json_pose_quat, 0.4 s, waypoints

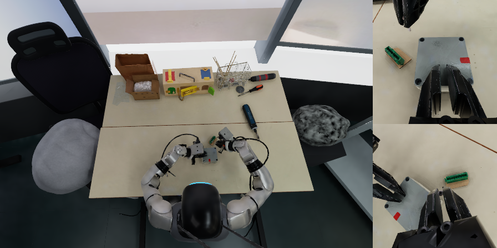R 340 -114 94, 37 56 -74, 83 -56 -1, 7. L 288 -52 69, 5 -85 -52, -100 -6 1, 9. Camera 26 42 1040, 41 0 -91, 0 -100 -1
{"right": {"position": [0.340, -0.114, 0.094], "rotation": [0.175, -0.825, -0.435, -0.316], "gripper": 0.007}, "left": {"position": [0.288, -0.052, 0.069], "rotation": [0.338, 0.637, -0.595, 0.356], "gripper": 0.009}}

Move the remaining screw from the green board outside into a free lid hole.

{"right": {"position": [0.321, -0.110, 0.094], "rotation": [0.181, -0.820, -0.434, -0.328], "gripper": 0.003}, "left": {"rotation": [0.338, 0.637, -0.594, 0.356], "gripper": 0.008}}
